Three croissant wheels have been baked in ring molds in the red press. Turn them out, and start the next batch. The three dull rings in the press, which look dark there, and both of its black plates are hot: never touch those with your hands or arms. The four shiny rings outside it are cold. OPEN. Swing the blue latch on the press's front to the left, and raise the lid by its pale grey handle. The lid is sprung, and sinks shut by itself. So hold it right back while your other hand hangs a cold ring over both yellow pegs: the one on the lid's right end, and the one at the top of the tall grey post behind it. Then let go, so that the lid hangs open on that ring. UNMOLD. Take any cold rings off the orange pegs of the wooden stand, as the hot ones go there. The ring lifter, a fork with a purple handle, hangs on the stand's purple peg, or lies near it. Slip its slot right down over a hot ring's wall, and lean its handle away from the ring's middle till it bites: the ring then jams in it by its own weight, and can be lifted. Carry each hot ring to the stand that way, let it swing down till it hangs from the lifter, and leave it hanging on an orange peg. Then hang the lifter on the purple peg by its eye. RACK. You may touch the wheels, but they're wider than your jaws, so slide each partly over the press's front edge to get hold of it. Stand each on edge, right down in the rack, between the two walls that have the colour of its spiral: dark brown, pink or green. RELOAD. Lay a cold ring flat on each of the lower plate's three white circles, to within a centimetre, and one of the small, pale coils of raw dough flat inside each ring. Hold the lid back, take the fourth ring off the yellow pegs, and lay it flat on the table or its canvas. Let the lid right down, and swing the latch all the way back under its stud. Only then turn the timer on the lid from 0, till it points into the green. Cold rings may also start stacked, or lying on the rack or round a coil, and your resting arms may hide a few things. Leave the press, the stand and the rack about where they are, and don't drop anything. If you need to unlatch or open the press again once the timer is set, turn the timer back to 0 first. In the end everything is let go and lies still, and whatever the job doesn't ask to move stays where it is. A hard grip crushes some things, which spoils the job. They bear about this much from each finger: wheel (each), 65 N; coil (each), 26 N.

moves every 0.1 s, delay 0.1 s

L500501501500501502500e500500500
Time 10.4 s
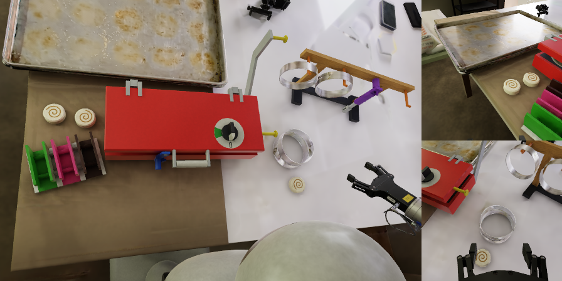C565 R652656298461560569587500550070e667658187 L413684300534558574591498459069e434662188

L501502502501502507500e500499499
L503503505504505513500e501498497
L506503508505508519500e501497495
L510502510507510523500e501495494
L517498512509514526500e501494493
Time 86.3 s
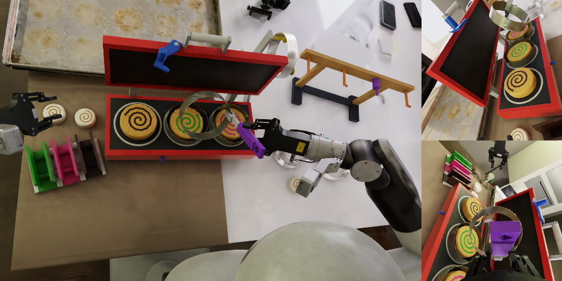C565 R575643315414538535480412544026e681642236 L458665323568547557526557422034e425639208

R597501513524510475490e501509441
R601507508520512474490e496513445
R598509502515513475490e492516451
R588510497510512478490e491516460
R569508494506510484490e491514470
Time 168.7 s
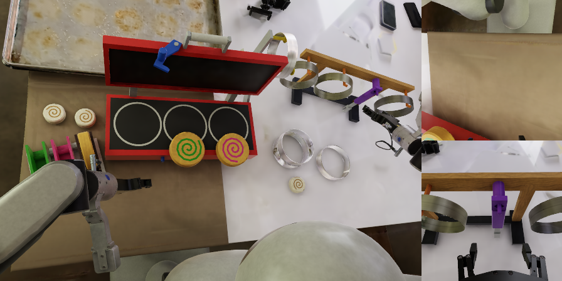C565 R696673356511562578599501485069e682632226 L507688285546587516414548482069e425634216

L523510508499496487500e500506504
L523510508499496486500e500507504
L524510509499496485500e500508504
L523509510500495485500e500509504
L521509509500495485500e500509502
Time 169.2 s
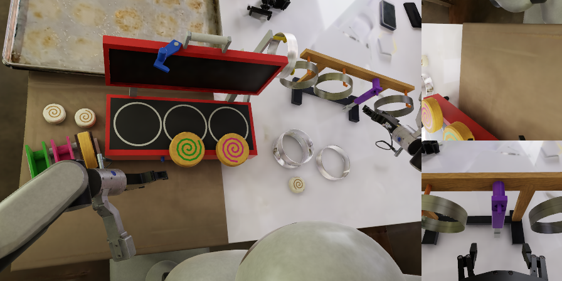C565 R696673356511562578599501485069e682632226 L521692292568570522434572477069e425637218

L520508508501495484500e500509501
L517507508501495485500e500509500
L515505506501495485500e500510500
L513504506502495485500e500510499
L510504503502495486500e500509498
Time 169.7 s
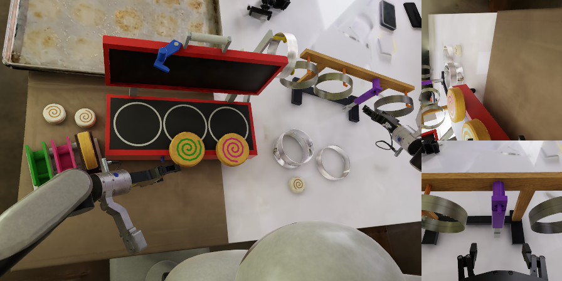C565 R696673356511562578599501485069e682632226 L529693297582548532457587478069e425641218

L508503502503496487500e500508497
L506502500503496488500e500508497
L504502499503496488500e500507496
L502501497503497489500e500506496
L501501497502497491500e500505496
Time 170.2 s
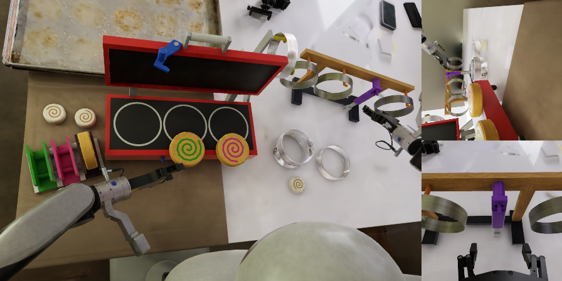C565 R696673356511562578599501485069e682632226 L532692297588524541481597484069e425645217

L500500497502497492500e500504496
L499500496502498493500e500503496
L499500496502498495500e500503497
L499500498501498497500e500502497
L500500498e500501499
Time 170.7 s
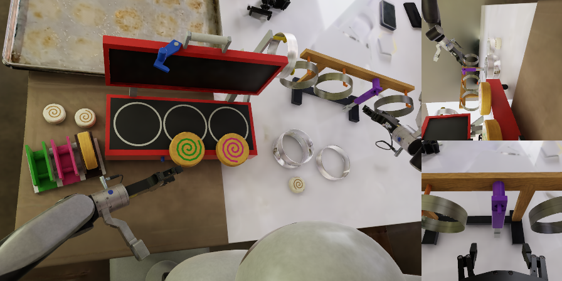C565 R696673356511562578599501485069e682632226 L532691296588515545490599487069e425646215

Le500501500
hold
hold
hold
hold
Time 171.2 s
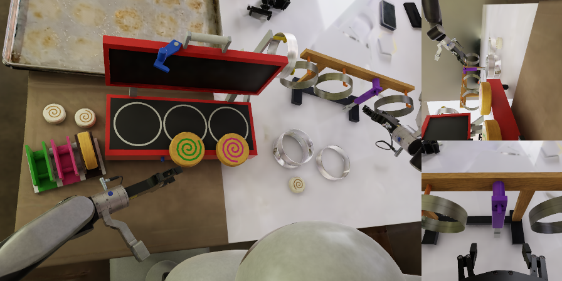C565 R696673356511562578599501485069e682632226 L532691296588514545491599487069e425647216

hold
L503499508
L506499515
L506498518
L505498516
L505498513
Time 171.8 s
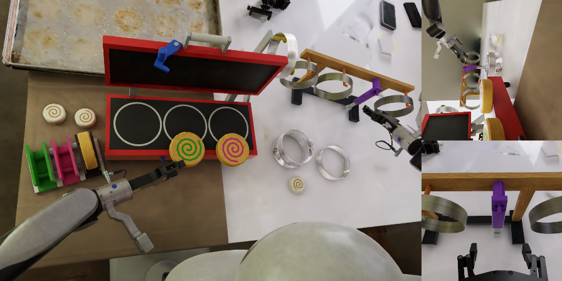C565 R696673356511562578599501485069e682632226 L534691301588514545491599487069e426650219

L503499507
L502499506
L502500508
L502499508
L502499506
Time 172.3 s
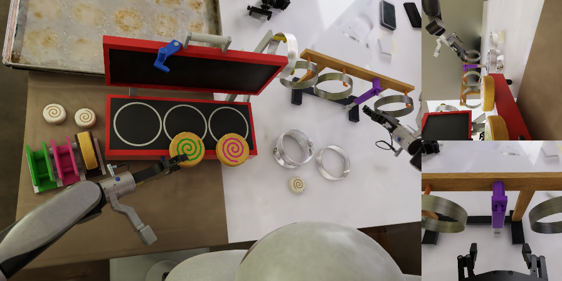C565 R696673356511562578599501485069e682632226 L536690305588514545491599487069e426653222

L502499506
L502499507
L501499505
L501500503
hold
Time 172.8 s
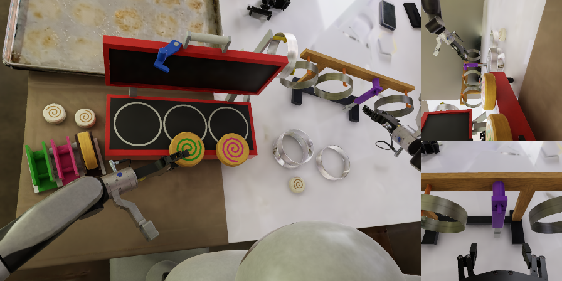C565 R696673356511562578599501485069e682632226 L536690307588514545491599487069e427654224

hold
hold
hold
L500498500501500499460
L500497500501500499460
L499499500500500500460
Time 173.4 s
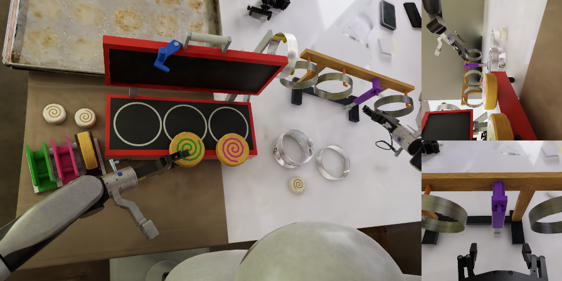C565 R696673356511562578599501485069e682632226 L537690307588513545492599488039e427654224

L499499500500500500462
L500499500500500500474
L500499500500500500474
L500499500500500500474
hold
L500495499
L500491499
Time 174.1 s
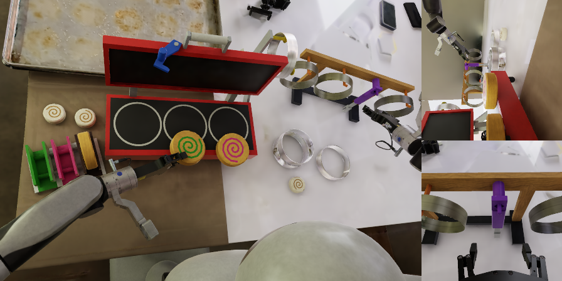C565 R696673356511562578599501485069e682632226 L536688307588513545491599487027e426653223

L500484498
L500479497
L499476497
L499476497
L500486498
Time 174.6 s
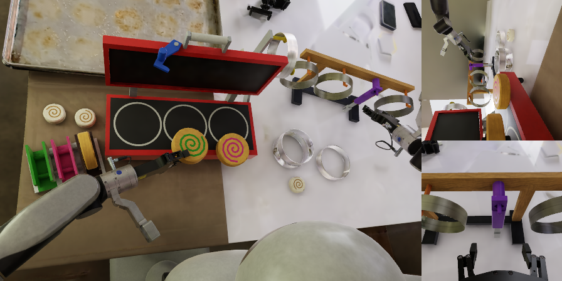C565 R696673356511562578599501485069e682632226 L536679306588513545491599487027e426650221

L500495499
hold
hold
L498500501500500501490e500499499
L490502506500499505490e499496495
L477504513499496510490e498492490
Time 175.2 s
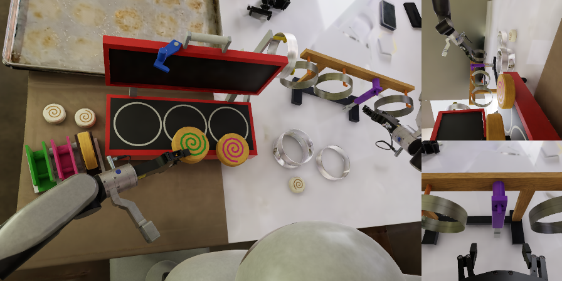C565 R696673356511562578599501485069e682632226 L534678307588516545488598487027e425648219

L464504518499494514490e498488485
L454503519499493517490e498484482
L445501520499491520490e499481479
L438496518500491522490e500478478
L433489514500491524490e501476477
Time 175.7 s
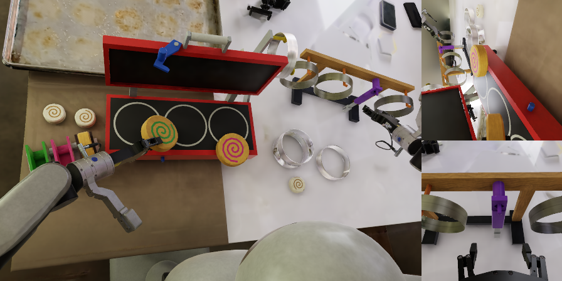C565 R696673356511562578599501485069e682632226 L510680314571545554459589480027e425639211

L430484510499490525490e503473478
L432483503498490525490e505471480
L436480498497491525490e506472482
L443475495498492523490e507474484
L452474493499493521490e507477486
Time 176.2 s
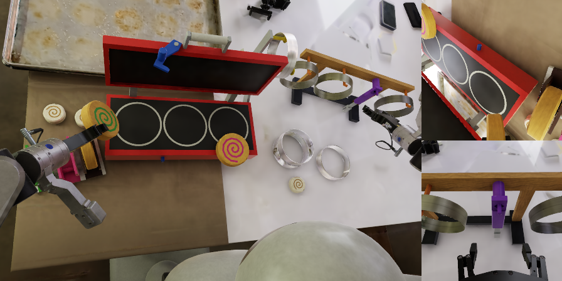C565 R696673356511562578599501485069e682632226 L476670314535573559428561467027e428627201

L461476492499494517490e507481489
L472481494499496513490e505486493
L483488497499497508490e503491496
L493496499e501496498
L498500500
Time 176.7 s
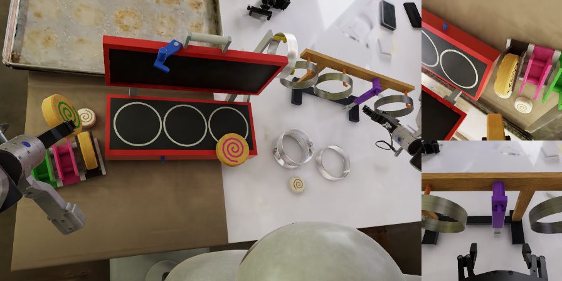C565 R696673356511562578599501485069e682632226 L464662311515579559420545461027e430619198

hold
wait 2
L491514489494502506490e502494500
L471538463480507522490e505482503
L454546445470511534490e508473509
L461531456476510528490e507477510
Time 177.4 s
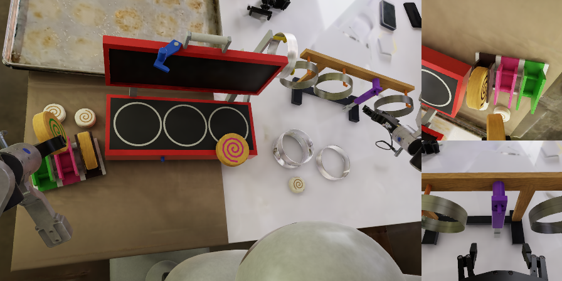C565 R696673356511562578599501485069e682632226 L453674297495593536409510461027e431616198

L483512481489505512490e503489505
L497503496497501502490
hold
hold
hold
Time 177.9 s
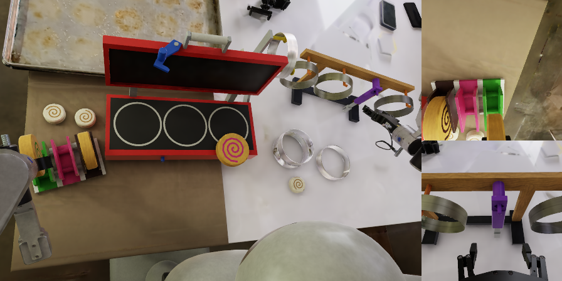C565 R696673356511562578599501485069e682632226 L449677292487596527407498464027e432612201

hold
L500505500
L500509500
L501513499
L501514500e500500500
L502515500e500499500
L500516498
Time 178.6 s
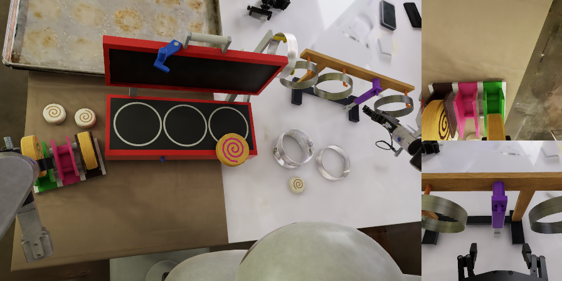C565 R696673356511562578599501485069e682632226 L449683292487595527407497464027e431613201

L501516498
L502514499
L502510499
L502508499
L501506500
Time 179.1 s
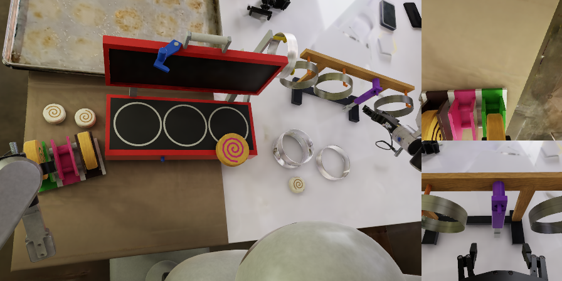C565 R696673356511562578599501485069e682632226 L449689292487596526407497464027e431615202

L502506500
L502505500
L501506499
L501507499
L501505500
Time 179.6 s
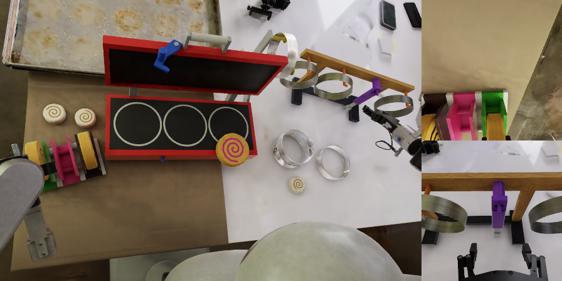C565 R696673356511562578599501485069e682632226 L449691292487596526407497464027e430616202

L501502500
hold
hold
hold
L501500500500500500540
L501499500501500500540
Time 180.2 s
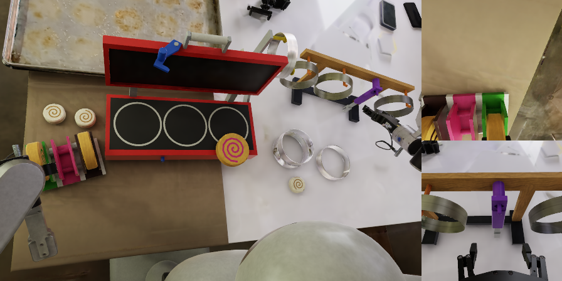C565 R696673356511562578599501485069e682632226 L449692292487596526407498464031e430616202

L501499500500500500538
L500499500500500500519
L500499500500500500506
hold
hold
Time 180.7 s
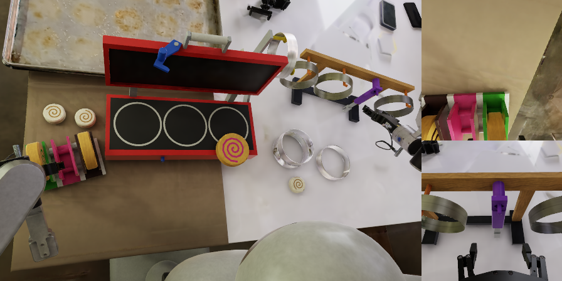C565 R696673356511562578599501485069e682632226 L450691292488596526406498465069e430617200

hold
L503500496499502499500e500500497
L510501487498507497500e501503490
L518502476496513495500e501506483
L522501471495516495500e502509480
L522500473496514495500e501510483
L516500482498509496500e501507488
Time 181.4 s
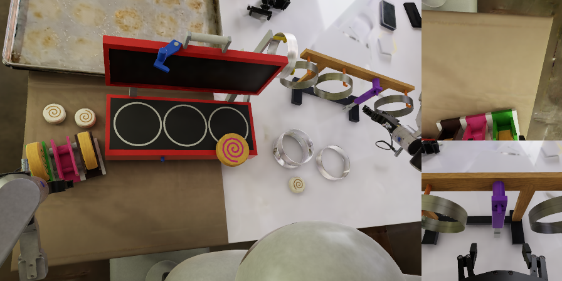C565 R696673356511562578599501485069e682632226 L459693280501598520401504487069e431619196

L507499493499504498500e501503495
L501500499
hold
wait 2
L505502501500499498500e499502500
L518507505501499492500e497508504
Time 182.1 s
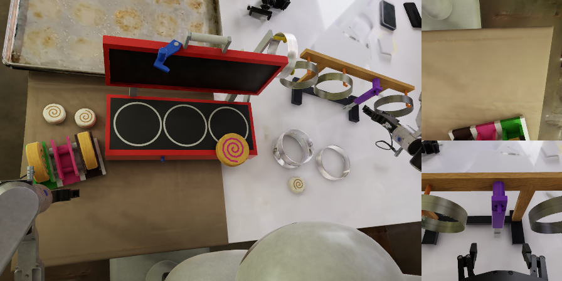C565 R696673356511562578599501485069e682632226 L461692279503598520401506488069e430622195

L536512510501498483500e494516509
L553514515501497476500e491523516
L568513519501497471500e490529522
L579509521500498467500e490534529
L586502522499498465500e492536535
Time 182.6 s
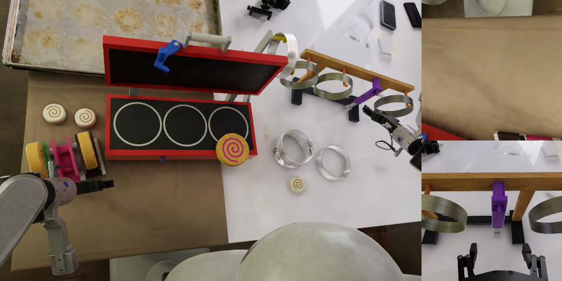C565 R696673356511562578599501485069e682632226 L491699288545586524414550485069e427633204

L589496522499498465500e496535540
L589491519499499467500e500532545
L586489515498500470500e504530548
L581489510498500473500e509526550
L574489506498500476500e512520550
